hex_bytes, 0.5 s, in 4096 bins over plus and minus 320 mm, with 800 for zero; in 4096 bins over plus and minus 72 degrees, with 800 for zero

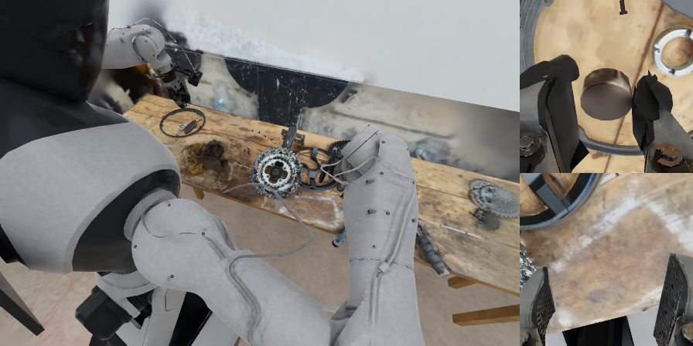R 230 532 372, 8 91 40, 66 26 -71, 58. L -337 569 826, 21 98 -2, -8 0 -100, 25. Camera 658, -1 79 61, 100 1 0

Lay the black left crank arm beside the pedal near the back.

814A4890D67E8677CB83A8088028007FE807802FFF
